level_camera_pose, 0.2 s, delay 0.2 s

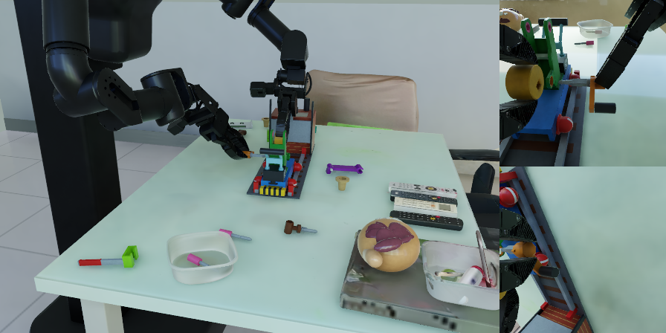R -23 472 1291, 59 75 30, 20 -50 85, 20. L 91 439 1325, -19 61 -77, 12 79 60, 44. Camera 556, 0 37 93, 100 0 0
R494618573559575530520450585020 L523610581481561423512579560044

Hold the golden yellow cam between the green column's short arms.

R494618573559575530519450585000 L524611579481560422511580559000
